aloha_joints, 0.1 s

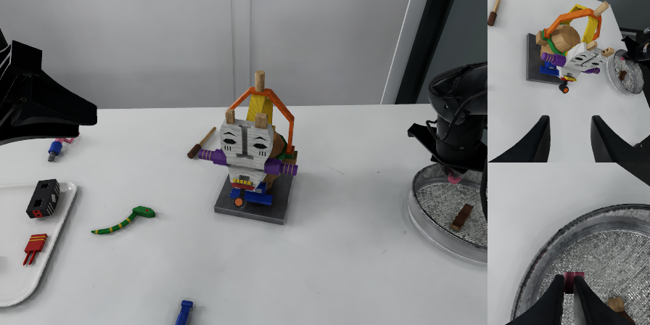R joints -2 118 -81 -34 45 74, 452 -402 65, 27 -43 -86, -82 -58 4, 6. L joints 3 66 -58 -52 59 25, 286 152 288, 48 -63 -60, -28 -76 58, 31. Camera -2 -21 470, 76 1 -65, 0 -100 -1
[0.046, 1.160, -1.006, -0.906, 1.032, 0.438, 0.31, -0.029, 2.060, -1.407, -0.601, 0.777, 1.288, 0.06]

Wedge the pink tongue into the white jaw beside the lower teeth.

[-0.026, 1.230, -1.014, -0.964, 1.052, 0.280, 0.31, -0.060, 1.886, -1.198, -0.612, 0.524, 1.307, 0.00]
